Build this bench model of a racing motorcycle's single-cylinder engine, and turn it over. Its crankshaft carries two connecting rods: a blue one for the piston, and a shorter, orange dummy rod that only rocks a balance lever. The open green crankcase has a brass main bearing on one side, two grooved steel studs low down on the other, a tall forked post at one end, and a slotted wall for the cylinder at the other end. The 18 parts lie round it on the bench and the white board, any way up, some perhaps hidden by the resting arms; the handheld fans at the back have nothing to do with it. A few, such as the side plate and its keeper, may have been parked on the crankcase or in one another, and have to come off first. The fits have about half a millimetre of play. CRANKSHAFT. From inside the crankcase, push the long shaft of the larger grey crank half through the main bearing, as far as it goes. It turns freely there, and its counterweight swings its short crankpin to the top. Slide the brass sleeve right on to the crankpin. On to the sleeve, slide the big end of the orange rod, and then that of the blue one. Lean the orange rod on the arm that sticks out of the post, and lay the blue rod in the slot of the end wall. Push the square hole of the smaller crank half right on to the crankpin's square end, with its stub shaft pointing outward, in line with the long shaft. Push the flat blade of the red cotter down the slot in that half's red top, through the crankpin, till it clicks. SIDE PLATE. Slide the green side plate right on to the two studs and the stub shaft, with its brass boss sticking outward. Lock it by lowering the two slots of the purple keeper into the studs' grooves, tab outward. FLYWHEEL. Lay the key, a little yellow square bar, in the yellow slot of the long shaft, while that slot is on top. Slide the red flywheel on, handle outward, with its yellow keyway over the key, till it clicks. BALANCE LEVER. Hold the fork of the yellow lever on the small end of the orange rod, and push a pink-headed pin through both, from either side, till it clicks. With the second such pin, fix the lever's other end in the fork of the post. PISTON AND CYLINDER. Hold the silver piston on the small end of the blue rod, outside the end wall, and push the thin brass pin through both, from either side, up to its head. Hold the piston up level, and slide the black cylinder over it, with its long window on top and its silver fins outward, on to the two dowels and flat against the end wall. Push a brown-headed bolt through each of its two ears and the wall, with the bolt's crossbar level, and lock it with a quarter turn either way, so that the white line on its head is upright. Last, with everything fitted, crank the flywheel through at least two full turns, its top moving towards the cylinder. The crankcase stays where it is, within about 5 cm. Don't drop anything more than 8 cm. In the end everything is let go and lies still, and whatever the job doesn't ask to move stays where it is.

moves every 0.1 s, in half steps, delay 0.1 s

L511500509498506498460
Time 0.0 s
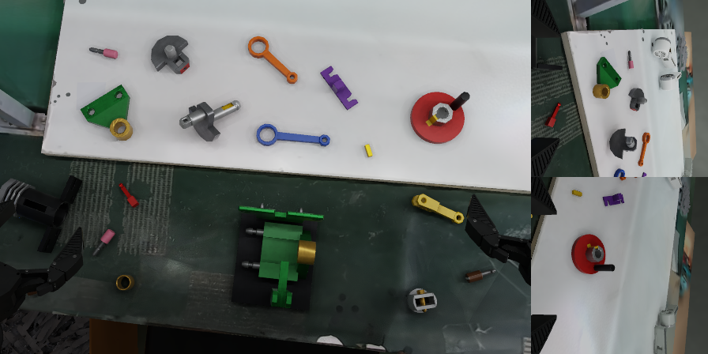C579 R592698281485560579598500518108e575683157 L424701274532558575593498463108e413658143

L524500518496514496460
L540496534493520495460e422514557
L551496545493520495466e414520576
L536498534496514498482
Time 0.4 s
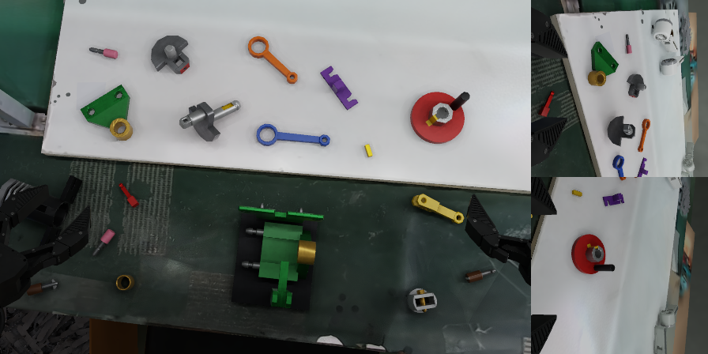C579 R592698281485560579598500518108e575683157 L430701278541559569588493454067e404660150

L538498534496512496490
L547498543496514496500
L558494552498516496500
L538496534498510496500
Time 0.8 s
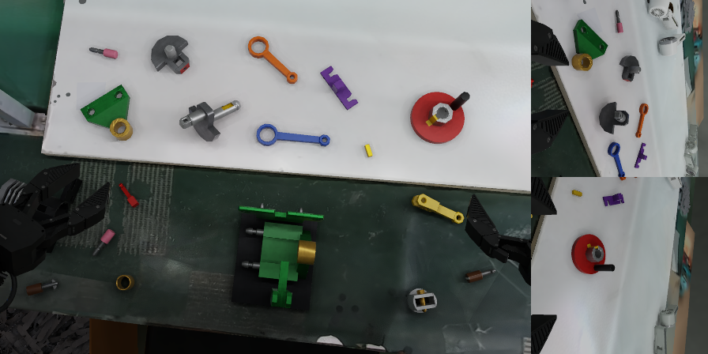C579 R592698281485560579598500518108e575683157 L439701286549561563583489445054e394665164

L538496532498510496500
L547498541496512496500
L558496550496516496500
L538496534498510498500
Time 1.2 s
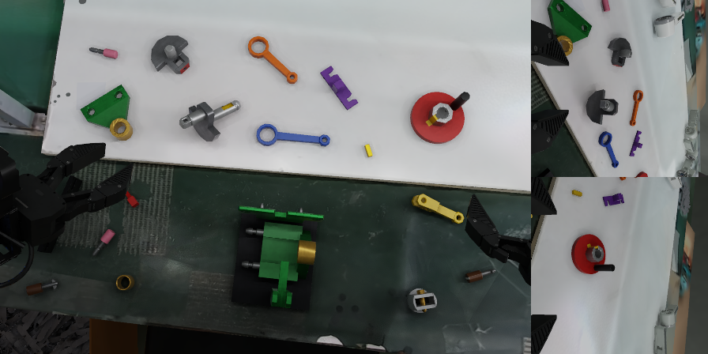C579 R592698281485560579598500518108e575683157 L448700293556561556578485439053e389670179

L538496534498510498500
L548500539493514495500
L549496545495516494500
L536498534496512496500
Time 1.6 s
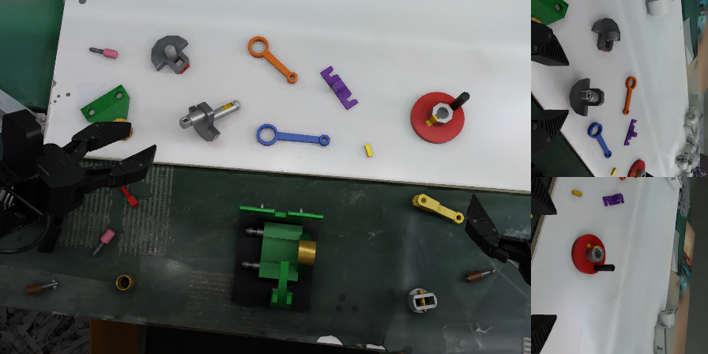C579 R592698281485560579598500518108e575683157 L457700301562561549572482433053e386672194

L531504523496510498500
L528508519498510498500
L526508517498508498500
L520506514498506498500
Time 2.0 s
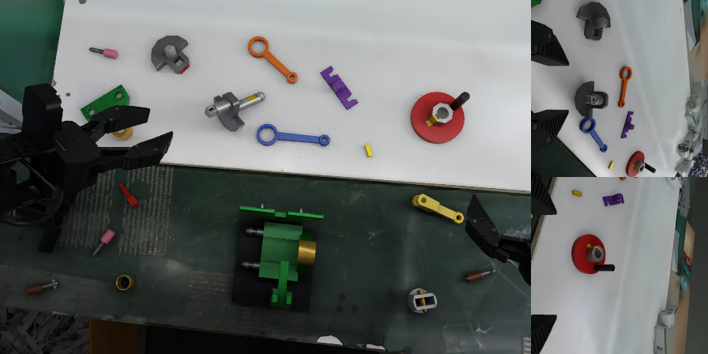C579 R592698281485560579598500518108e575683157 L463701305566561543567479428053e385672205

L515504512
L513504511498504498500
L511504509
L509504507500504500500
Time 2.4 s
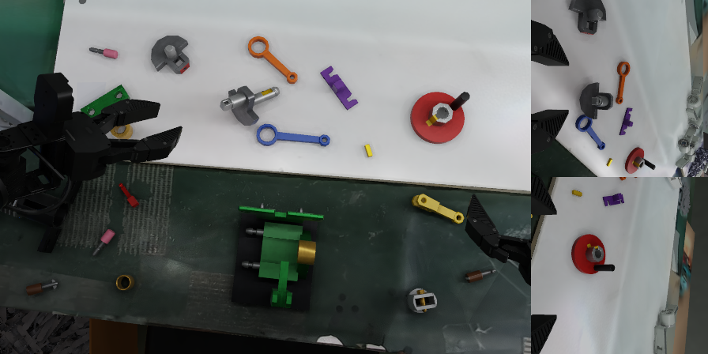C579 R592698281485560579598500518108e575683157 L466702307568561540564477427053e386672210

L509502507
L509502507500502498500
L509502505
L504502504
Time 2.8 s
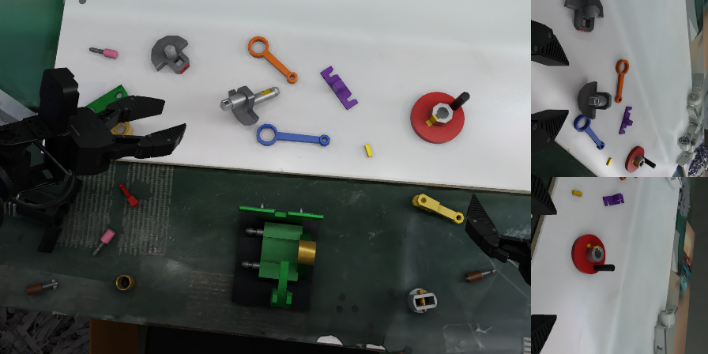C579 R592698281485560579598500518108e575683157 L468703309569561539563477426053e386672212

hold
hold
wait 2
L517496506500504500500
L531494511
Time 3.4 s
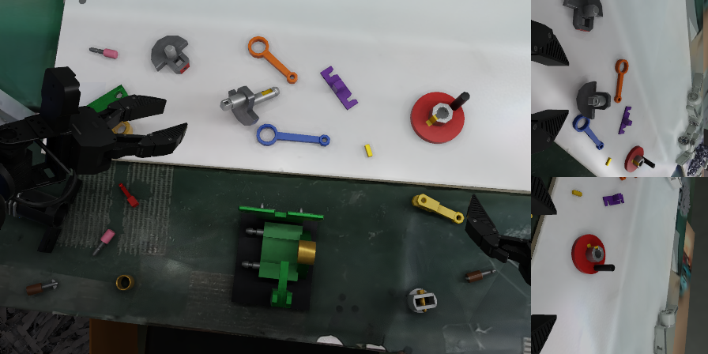C579 R592698281485560579598500518108e575683157 L468703309569561539562476426053e387673213

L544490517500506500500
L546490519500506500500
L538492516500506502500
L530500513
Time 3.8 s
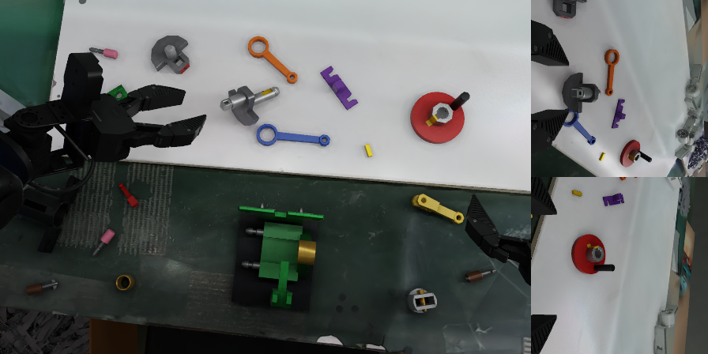C579 R592698281485560579598500518108e575683157 L477701312571561536559476423053e390674220

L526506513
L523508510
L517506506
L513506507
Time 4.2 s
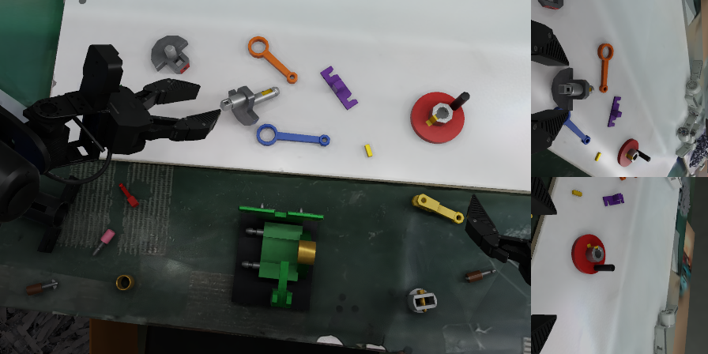C579 R592698281485560579598500518108e575683157 L482702314571561535559477422053e394675225

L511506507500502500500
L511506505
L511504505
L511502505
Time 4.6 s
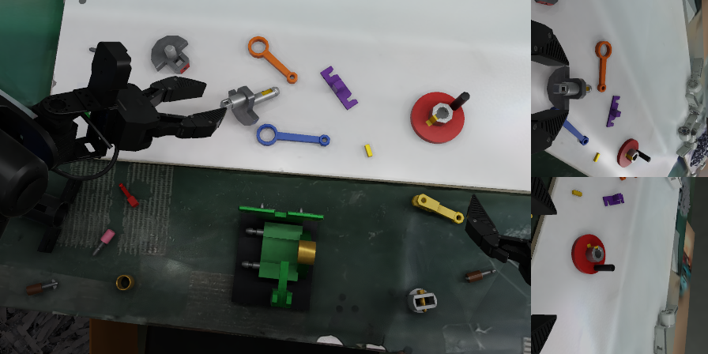C579 R592698281485560579598500518108e575683157 L484703315571561534558477422053e395676226

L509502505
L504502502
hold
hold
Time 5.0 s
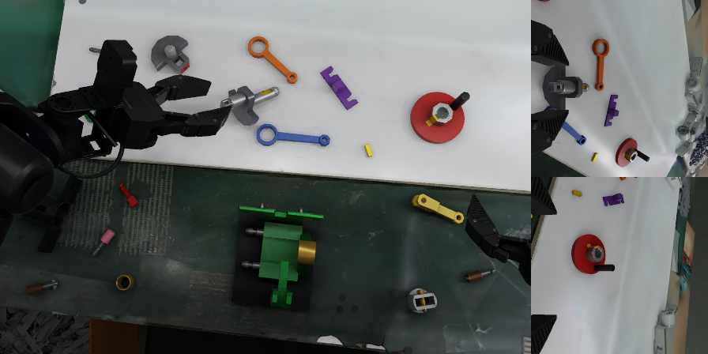C579 R592698281485560579598500518108e575683157 L485703316571561534558477422053e396676227

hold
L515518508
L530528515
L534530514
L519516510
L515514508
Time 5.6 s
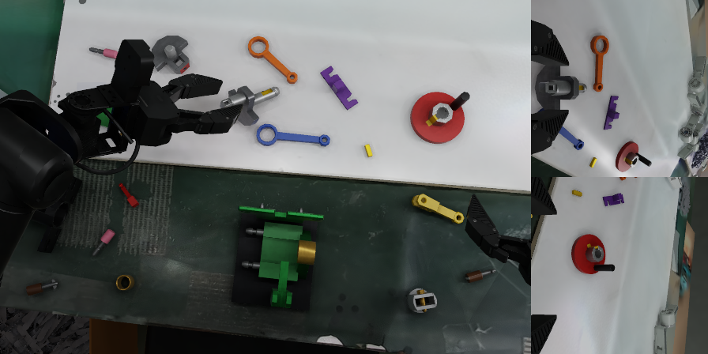C579 R592698281485560579598500518108e575683157 L490708318571561534558477422053e400678229

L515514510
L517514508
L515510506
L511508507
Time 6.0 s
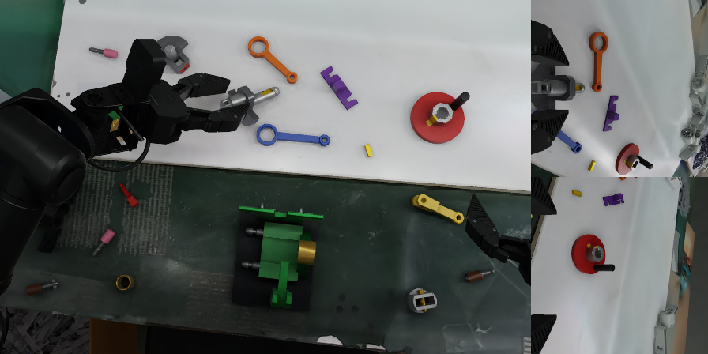C579 R592698281485560579598500518108e575683157 L493710320571561534558477422053e402679230

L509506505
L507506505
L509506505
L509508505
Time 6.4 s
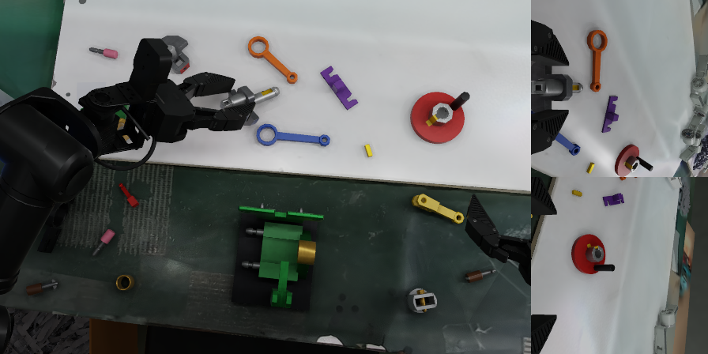C579 R592698281485560579598500518108e575683157 L495712320571561534558477422053e403680231

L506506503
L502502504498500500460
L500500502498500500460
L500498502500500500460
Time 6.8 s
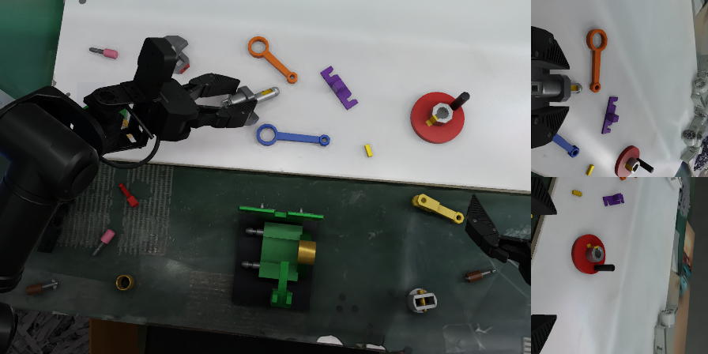C579 R592698281485560579598500518108e575683157 L496713321571562534558476422039e404680232

L500500500500500500467
L500500500500500500467
L500500500500500500467
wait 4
L500480500
L500460500
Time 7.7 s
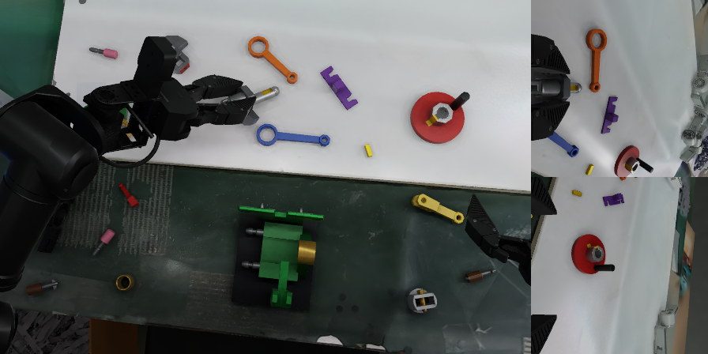C579 R592698281485560579598500518108e575683157 L496712321571562534558476422034e404680232

L502432496504504498490
L503412490507508493490
L499400476511516491490
L496394466513520491490
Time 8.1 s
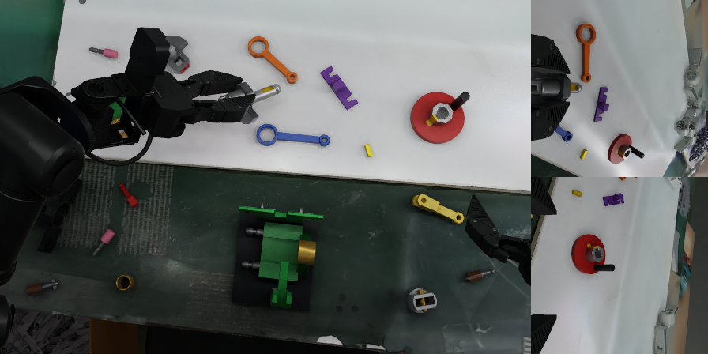C579 R592698281485560579598500518108e575683157 L496701318574560531554476419034e403678234

L494402446515522488490
L494414430515524486490
L492448424513524489490
L492470426511520489490
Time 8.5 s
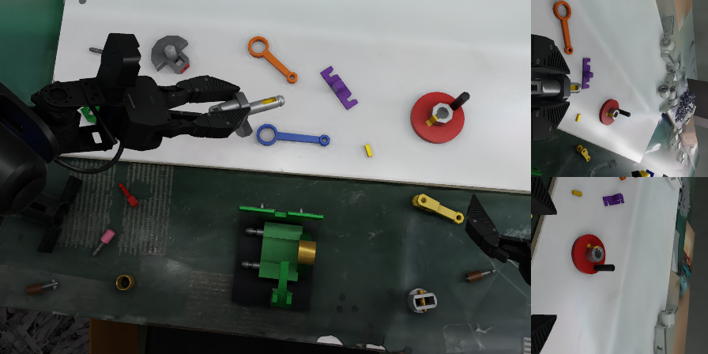C579 R592698281485560579598500518108e575683157 L495683306583551523538479410034e395674230

L492484430509518491490
L494488428509518491490
L492492426509516491490
L494498424507516491490
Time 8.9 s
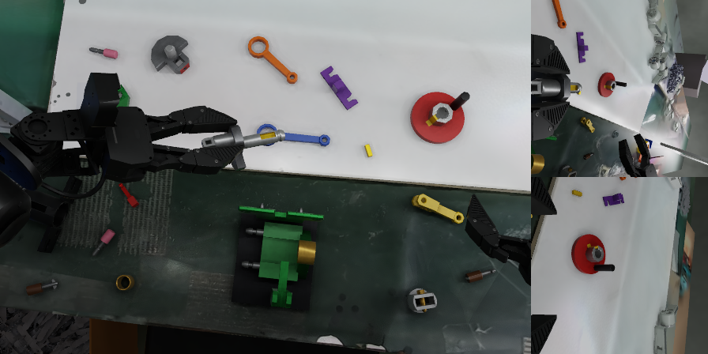C579 R592698281485560579598500518108e575683157 L493680292588544516525484405034e387671219

L494504426509518491490
L492510426509520491490
L492514426507518491490
L495526432507518491490
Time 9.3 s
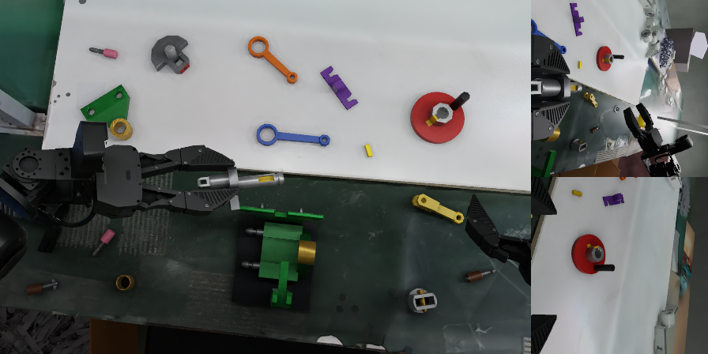C579 R592698281485560579598500518108e575683157 L492682278592538507512489401034e383669207

L495538436507518491490
L496542444505516491490
L497552454505516491490
L498556466505514491490
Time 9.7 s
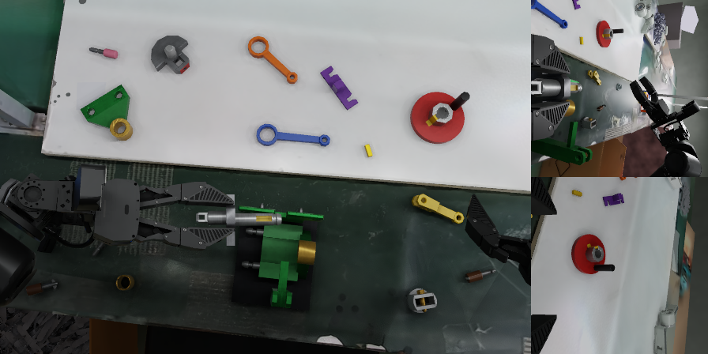C579 R592698281485560579598500518108e575683157 L491689266594533497499494400034e383669198

L497554474503510492490
L498538480503508494490
L508528485502506496490
L515520488502506496490
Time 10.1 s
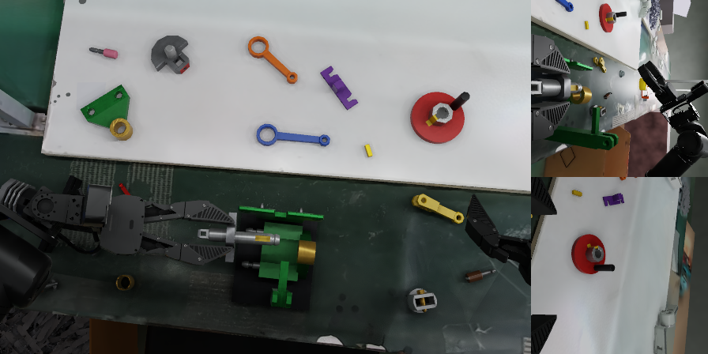C579 R592698281485560579598500518108e575683157 L490699261595529491492497400034e386672196

L517512490502504496490
L513510493502504498490
L511506495
L508504497
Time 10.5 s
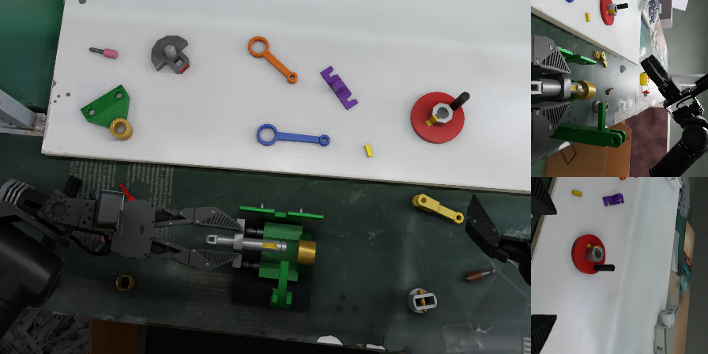C579 R592698281485560579598500518108e575683157 L493703259595528489489498401034e388675196

L508504497502502498490
L508504495
L508504495502502498490
L508502495502502498490
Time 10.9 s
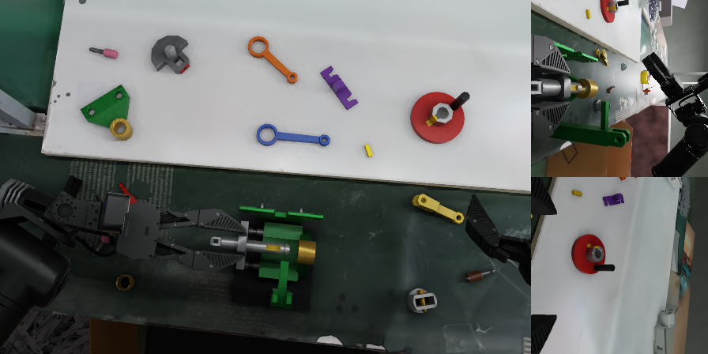C579 R592698281485560579598500518108e575683157 L494705258595528488488499401034e389676196

L506500497
L502496500
L500494500
L502494500
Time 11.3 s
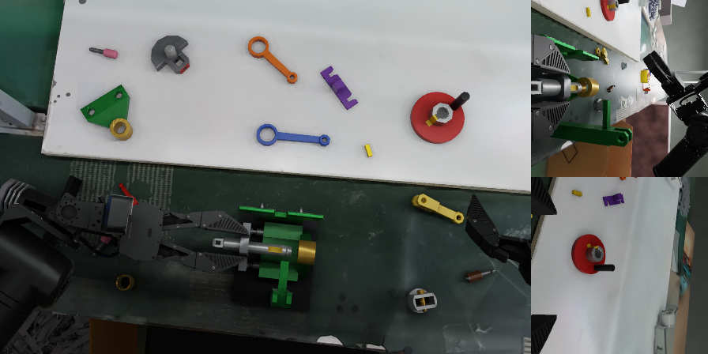C579 R592698281485560579598500518108e575683157 L495705258595528488488499401034e390676196

L502494500
L502494500
L502494500
L500496500
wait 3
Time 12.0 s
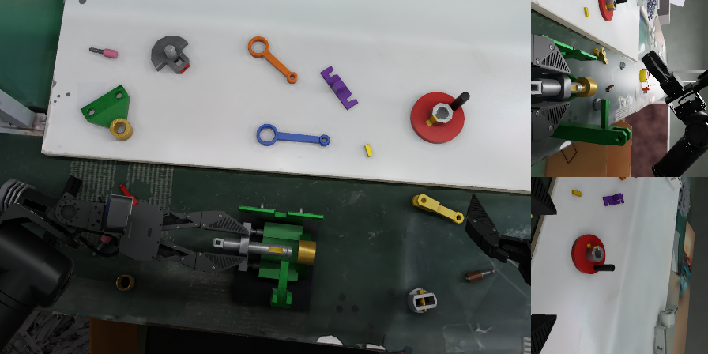C579 R592698281485560579598500518108e575683157 L495705258596527488487499401034e390677196

hold
L502502502
L502504502500500498490
L506504501
L510504499
L512502499
L508502499
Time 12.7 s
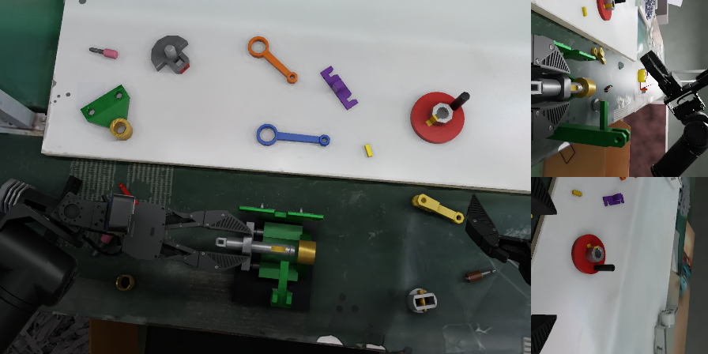C579 R592698281485560579598500518108e575683157 L496705258596526488487499401034e391677196

L508502499
L510502499
L512502499
L512502499
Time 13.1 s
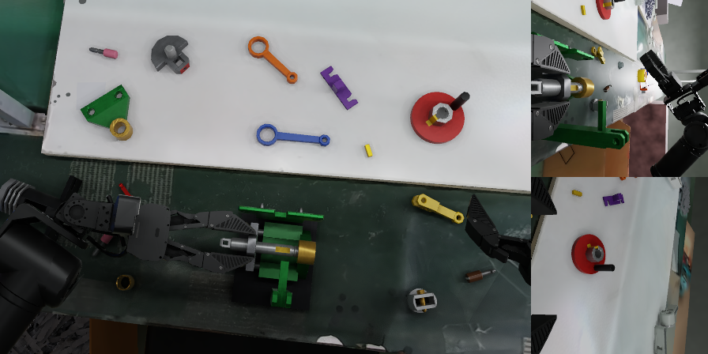C579 R592698281485560579598500518108e575683157 L498705258596526488487499401034e392678197

L512502499
L510500499
L510500499
L512500499
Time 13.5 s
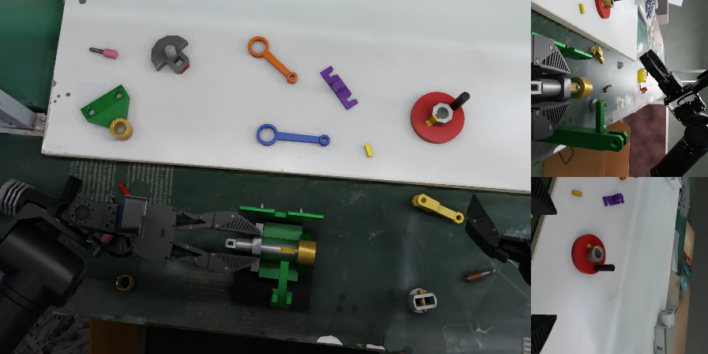C579 R592698281485560579598500518108e575683157 L500705258596526488487499401034e393679197

L514500498
L510500499
L510500499
L512500499
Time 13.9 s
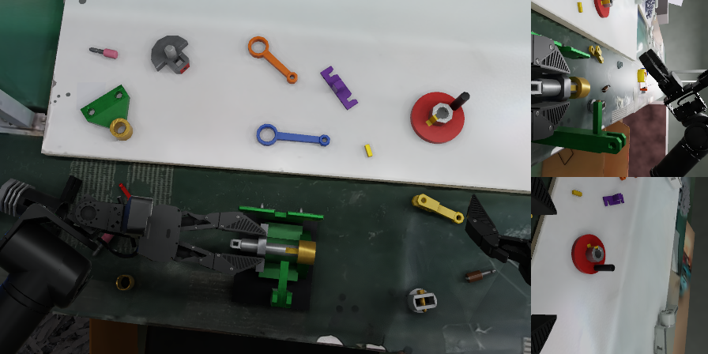C579 R592698281485560579598500518108e575683157 L502705257596526488487499401034e393680197

L512500499
L510500499
L510500499
L512500499
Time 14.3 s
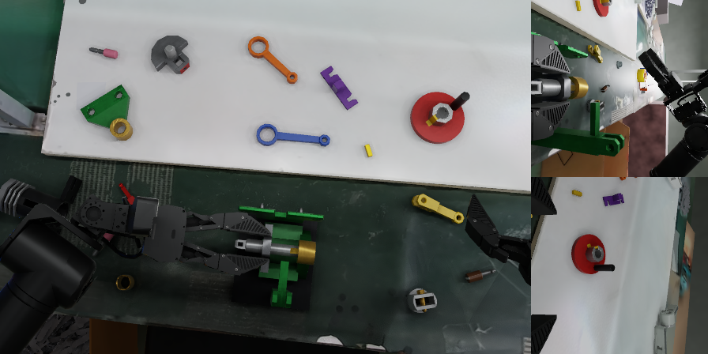C579 R592698281485560579598500518108e575683157 L504705257596526488487499401034e394680197

L512500499
L510500499
L510500499
L512500499
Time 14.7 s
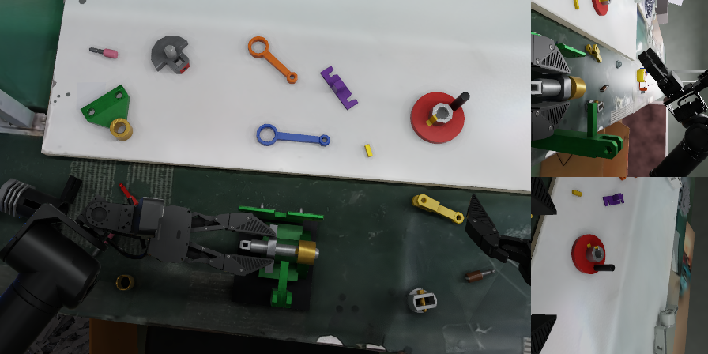C579 R592698281485560579598500518108e575683157 L506705257596526488487499401034e395681198

L514500498
L510500499
L510500499
L512500499
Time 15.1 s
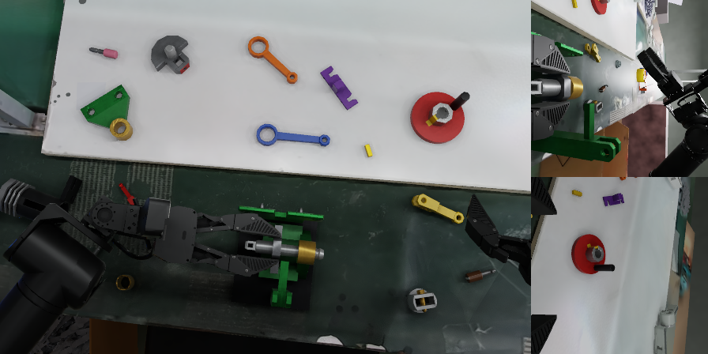C579 R592698281485560579598500518108e575683157 L508705257596526488487499401034e396682198

L512500499
L510500499
L510500499
L512500499
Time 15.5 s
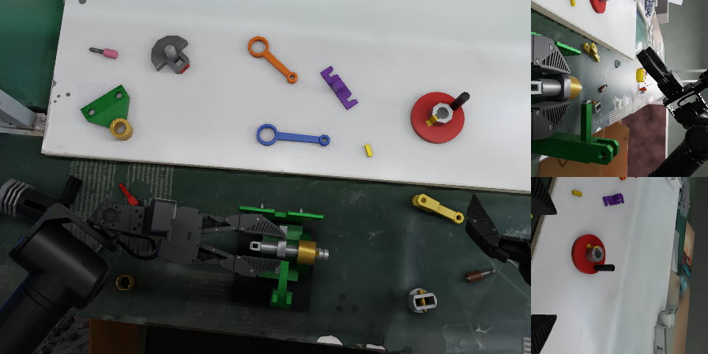C579 R592698281485560579598500518108e575683157 L509705256596526488487499401034e397682198

L512500499
L510500499
L510500499
L512500499
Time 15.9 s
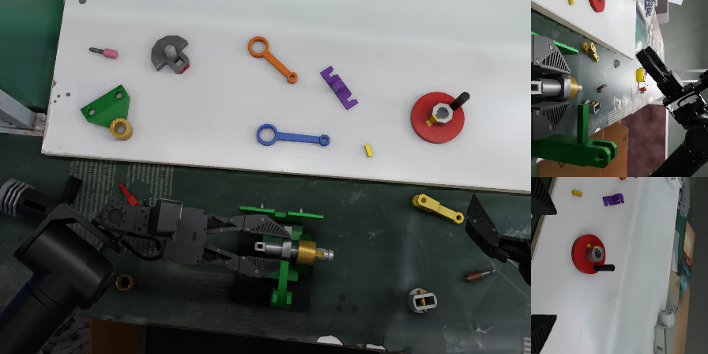C579 R592698281485560579598500518108e575683157 L511705256596526488487499401034e398683199

L514500498
L510500499
L508500499
L510500499
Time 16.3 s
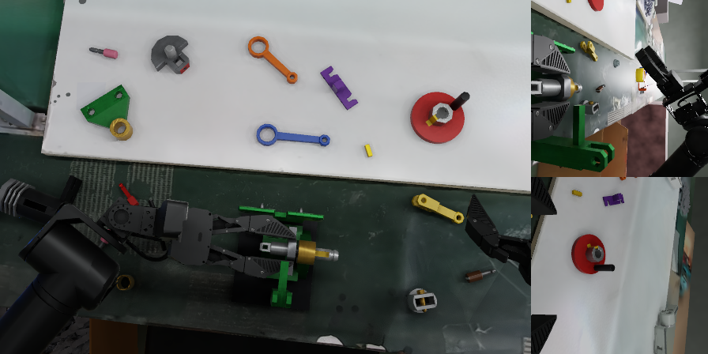C579 R592698281485560579598500518108e575683157 L513705256596526488487499401034e399684199

L510500499
L510500499
L506500499
L500500500
